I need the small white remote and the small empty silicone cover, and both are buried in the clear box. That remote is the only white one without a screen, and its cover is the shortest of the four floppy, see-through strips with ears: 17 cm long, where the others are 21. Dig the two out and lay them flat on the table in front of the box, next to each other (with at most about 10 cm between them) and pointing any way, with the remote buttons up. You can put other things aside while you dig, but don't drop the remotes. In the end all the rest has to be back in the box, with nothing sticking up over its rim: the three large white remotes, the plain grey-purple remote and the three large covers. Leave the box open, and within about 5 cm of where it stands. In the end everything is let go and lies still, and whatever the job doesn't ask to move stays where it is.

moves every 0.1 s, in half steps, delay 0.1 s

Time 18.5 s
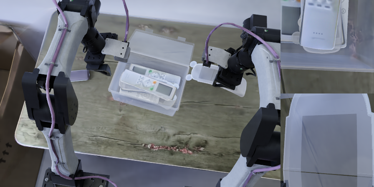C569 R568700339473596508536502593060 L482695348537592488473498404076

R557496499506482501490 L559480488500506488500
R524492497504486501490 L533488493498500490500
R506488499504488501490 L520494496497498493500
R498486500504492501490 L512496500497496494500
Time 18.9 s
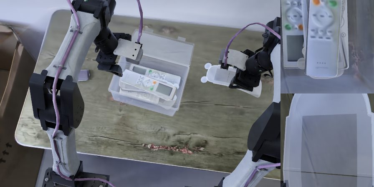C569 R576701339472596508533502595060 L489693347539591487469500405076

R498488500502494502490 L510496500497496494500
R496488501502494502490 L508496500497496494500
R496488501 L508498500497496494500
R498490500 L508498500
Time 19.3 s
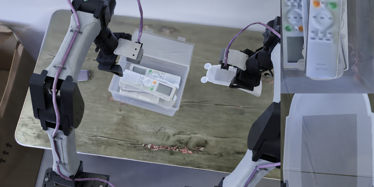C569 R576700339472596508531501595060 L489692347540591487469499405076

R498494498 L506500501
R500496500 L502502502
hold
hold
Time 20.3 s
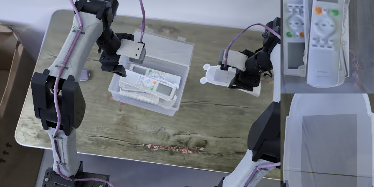C569 R575704338470595506529503596060 L494695346541590485469498405076

R503632507 L573582490510510522500
R505638517507502497490 L571590498515510524500
R508628521509502496490 L550592506514504520500
R508612521509502496490 L533590510511498514500
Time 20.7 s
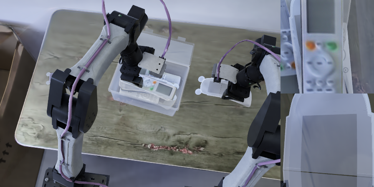C569 R575725336470595504529505596060 L508707341531594484460497408076

R508584521511502496490 L511578514510496508500
R505566517509502496490 L499568516509496506500
R504542511508502498490 L492554514509496504500
R503528507 L492548510509498504500
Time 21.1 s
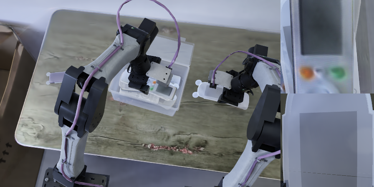C569 R575734338471595507529502596060 L510717340529594484461497408076

R502518502 L492532510509498502500
R500516498 L494520509509500502500
R497516494 L494510509507500503500
R497516493 L493508507505500505500
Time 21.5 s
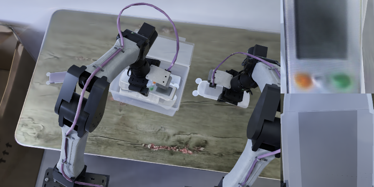C569 R576735339471595510529499596060 L510721341530594486462498408076

R498516492 L491508506505500505500
R499510494 L491508506505500505500
R499506496 L493506503
R499504496 L494504501
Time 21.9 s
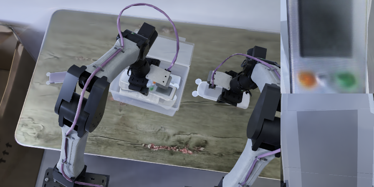C569 R576736339471595509529499596060 L510721341529595487462499408076

R499504496 L496500501
R499504496
R499504496
R499504496
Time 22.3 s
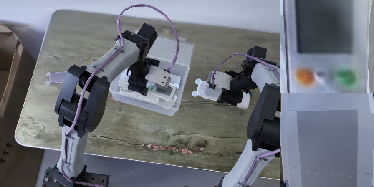C569 R576736339471595510529499596060 L509722341527595488462499407076

R499504496
R499504496
R499504496
R499504496
R499504496
R499504496
R499504496
R499504496
R501504496498500498519 L500492500
R501504496498500498519 L500488500
R501504496498500498515 L500488500500500498462
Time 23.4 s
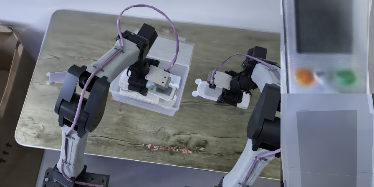C569 R576736340471595511530498595077 L509722341527595488462499407076

R502506489 L500488500500500498462
R502506489 L500488500500500498479
R502506489 L500488500500500498486
R502506489 L500488500500500498486
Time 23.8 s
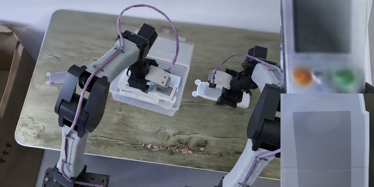C569 R576736340471595511530498595078 L509722341527595488462499408052

R502506489 L500488500500500498486
R502490489 L502488502
R500474490 L503488504
R498446490494500499505 L505490505
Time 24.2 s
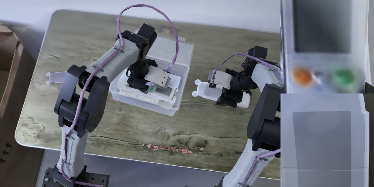C569 R576736339470595510530499595078 L508722341527595487462498407052

R498420492496500499505 L505492505
R494386503 L505470503
R487362509505500495500 L504448501
R479348508507500495500 L500406502
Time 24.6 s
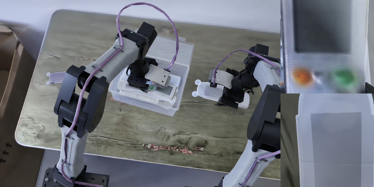C569 R575730337469595506530504595083 L509719341527595487462499407052

R472350503505498495500 L496378499
R462362493 L451390487498492502490
R453370487 L407420473494484503490
R434382484502502500500 L362472464489478506490
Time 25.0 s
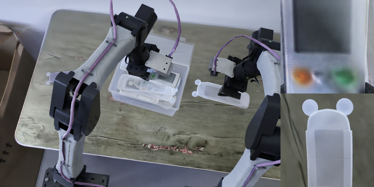C569 R570712340470595508529501596083 L507700344531595493465505407052

R422390485502502502500 L349510466487476507490
R409406485505502505500 L350534470489476506490
R402418491508504509500 L357540475493478503490
R396430492510504510500 L362534480498480502490
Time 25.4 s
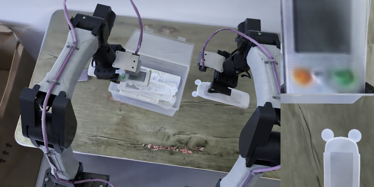C569 R555701338468595506527504596083 L478698339530595494484499401052

R395438494510506510500 L363530486502482500490
R393446494511506512500 L361530488502482502490
R396450498513506512500 L361532488500482500490
R407452502513508512500 L371532487500486500490
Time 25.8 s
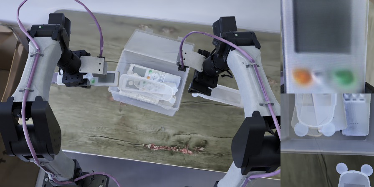C569 R538698336464593505527505596083 L453700337531595500501500400052

R418452506514508511500 L381532485498488500490
R438452508514508509500 L413530484498494500490
R454454507514506509500 L440530487496498501490
R473456507514504508500 L473530489494504499490
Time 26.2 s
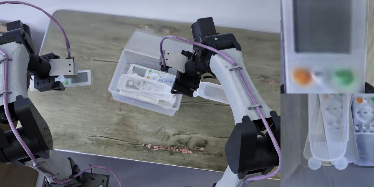C569 R527697335462592505529506596083 L435700335530595507512503401052

R485456507515504505500 L492530491492506500490
R491456506515502505500 L499530494492506500490
R491458506515500505500 L503530493490504500490
R491458506515500505500 L503530493490504500490
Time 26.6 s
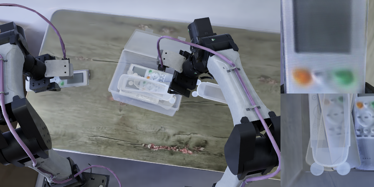C569 R527697335461592507530506595083 L434700335530595507511504401052

R491460506513498504500 L501530494490504500490
R493464503511498504500 L499528494490502500490
R494476503509498502500 L499522494492502502490
R497486507 L499510496
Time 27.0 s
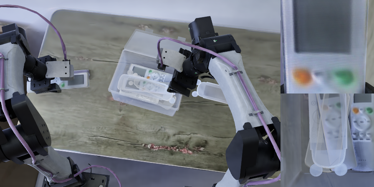C569 R526693335460591510530502595083 L434703335531595503510500401052

R499490506
R499494506
R499496504
hold
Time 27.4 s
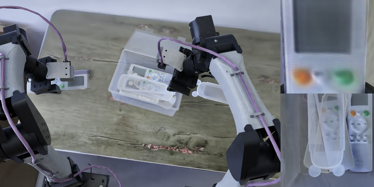C569 R526692336459591512530501595083 L434704334530595502510499400052

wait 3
R487514507500500498500 L500524500
R473530509497500494500 L500550500
R451556518496500489500 L500594502
R438586526493502483500 L498624509
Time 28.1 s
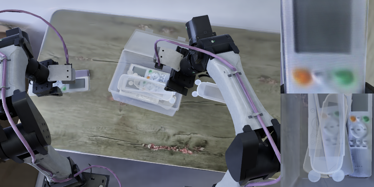C569 R521692336459590512527499596083 L435710333531595500510497401052

R435610533491504477500 L495630515
R438618537491506473500 L492622522509500502490
R456610533496508478500 L489588529513500504490
R469600530499508484500 L490566531515500503490
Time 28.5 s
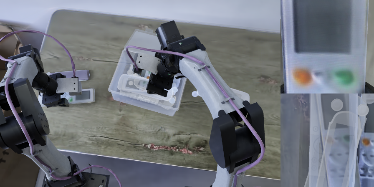C569 R507708339467594506524502597083 L435731331532595497510494401052

R494588520500508488500 L491536526513500502490
R508588511498508490500 L494518520508498500490
R518586499496508491500 L496506513
R519582492494506491500 L499504506
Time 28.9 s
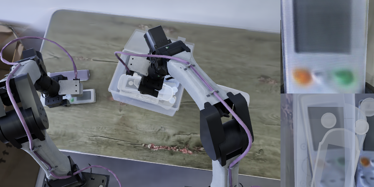C569 R505716341468594509526500597083 L434735334530595502509499400052

R517562495497506493500 L500504502
R516548497497504493500
R516540497495504493500
R516538497494504491500
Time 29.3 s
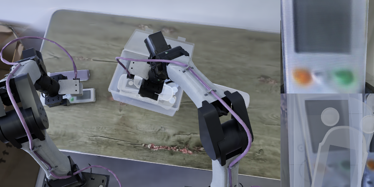C569 R505719341468594510526499596083 L434735334530595502509500400052

R517538493492504491500
R517538493492504491500
R517534493492504491500
R513524493495504493500
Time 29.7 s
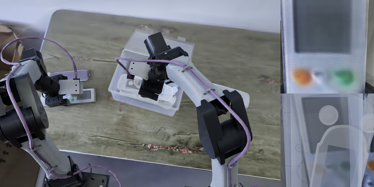C569 R506721341469595509527500596083 L435735334530595502509499400052

R507512497
R504502497
hold
hold
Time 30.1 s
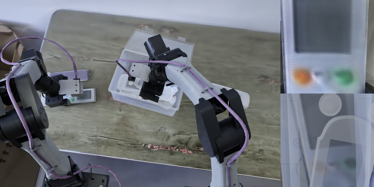C569 R507724340472596508528501596083 L435735334531595502509499400052

hold
R500498500500500500462 L500500500500500500520
R500498500500498500462 L500500500500500502520
R500498500500498500480 L500500500500500502515
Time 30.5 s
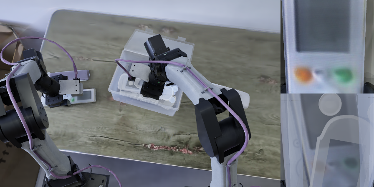C569 R507724341472596508528500596058 L435735334531595502509499400070

R500498498500498500488
R500498498500498500488
R500498498500500500488 L496498501
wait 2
L498480500
L498460500
R500474500 L502426502500500502490
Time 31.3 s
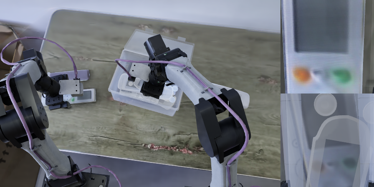C569 R507724341472596508528500596058 L435735334531595502510499400071

R500450500 L503394506502500502490
R500402502 L512372510502500502494
R497360507 L525366503
R507330503507500503490 L542372496494500499500
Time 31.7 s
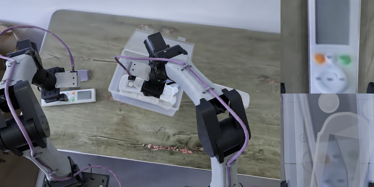C569 R507719340473596505528503596058 L435721337530595506510503401062

R520322490 L551376492491500498500
R568370462 L572390494491506496500
R611422442 L587404497493510493500
R645474429494500499490 L604426500492518489500
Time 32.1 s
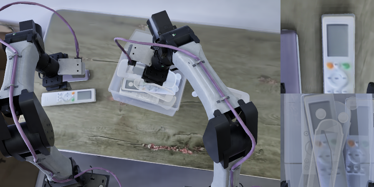C569 R514695339472596510529498596058 L446702340530595504505502400062

R646496433 L613442504491524487500
R633502441501494504490 L618458511493524485500
R624500447505490505490 L622476517491524485500
R623498450507490507490 L622486517491524485500
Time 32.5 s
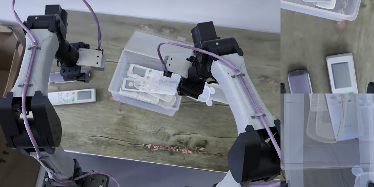C569 R540697328474597506534503594058 L465695342535594498490501401062

R625498449509488506490 L620484521493524485500
R617498451509488506490 L608482522495522487500
R606500451507486505490 L598482520495518487500
R576498461507486505490 L574486512494514489500
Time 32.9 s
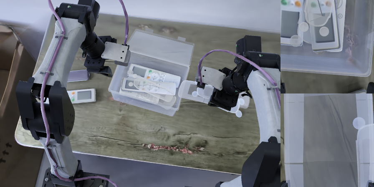C569 R562699321474596508536502593058 L483693347539592491476501403062

R551496470505484505490 L554488506494510491500
R519492482505486505490 L531492500495506495500
R500488488505488505490 L516492497495502497500
R490488492503492506490 L510494498
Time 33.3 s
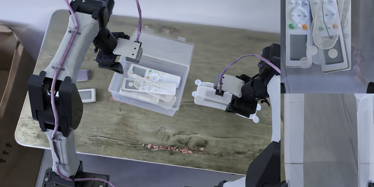C569 R570700318474596508532501595058 L489692347540591489472501404062

R488488492503494506490 L508496500
R489488494503496506490 L508496500
R489488494503496506490 L508496500
R491490494 L506498501
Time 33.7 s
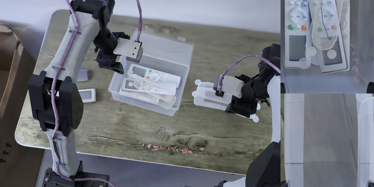C569 R570699317472596508530500595058 L489692347540591488472500404062

R493494495 L504498499
R497498496
hold
hold
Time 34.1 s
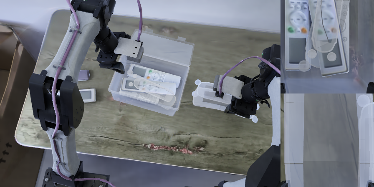C569 R569698317471595508529500596058 L490692347541590487472499404062

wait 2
R500524502 L518514497500504502500
R500546502 L533530492503506504500
R501586504 L564556483504510509500
R505610513 L582580480507514513500
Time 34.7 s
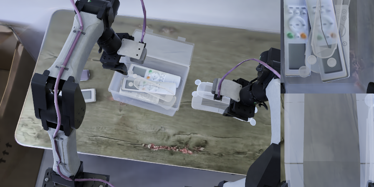C569 R568704314470595505529504596058 L495695345540590485468498405062

R508628521506502497490 L590590482512516518500
R510636531507502497490 L592598490514514520500
R511624535511502496490 L573600500514508518500
R513608536513502493490 L558598505513504514500
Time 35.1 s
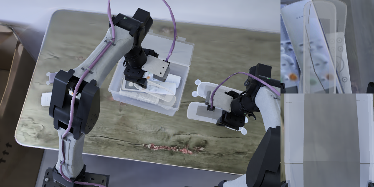C569 R567725312469595502529507596058 L512708338532593481456497410062

R513580536513502493490 L527588511512500510500
R513562536513502495490 L505580517511496506500
R512538528509502496490 L491566518511494504500
R508524521506502497490 L489556514511496504500
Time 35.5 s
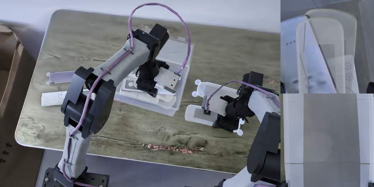C569 R568735315470595506529503596058 L516720336528594482455496411062

R505514515 L489538514509496502500
R504512509 L491524516509498502500
R505512507 L491514516507498503500
R505512505 L490512512507498505500
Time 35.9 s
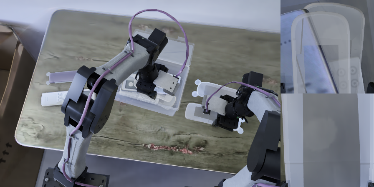C569 R568735316471595508529501596058 L517723337529594484455499410062

R503510506 L487512509505498505500
R503506506 L487512509505498505500
R503504506 L489510506
R505504505 L491506506
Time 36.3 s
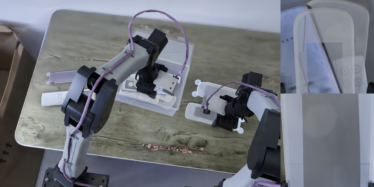C569 R568736316470595507529501596058 L516725338528595485456499410062

R503504506 L495504505
R503504506
R503504506
R503504506
